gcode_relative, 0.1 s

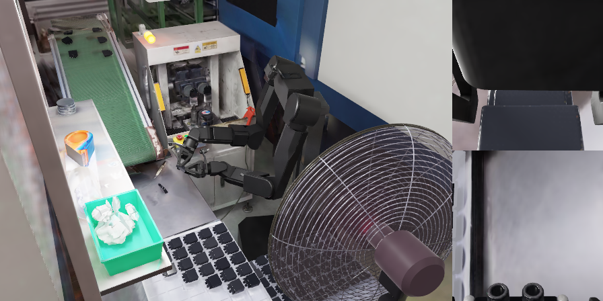R 515 42 116, 46 71 -53, 14 -64 -75, 63. L 484 56 100, 99 11 11, 16 -64 -75, 48. Camera 468 1565 1235, -9 -82 -56, -99 11 0

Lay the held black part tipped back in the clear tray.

T1 G91 G1 X-0.4 Y-4.8 Z0.5 A-0.3 B0.1 C-0.3 S73.8
T2 G91 G1 X3.4 Y7.3 Z-3.1 A0.2 B-0.3 C-0.3 S37.4
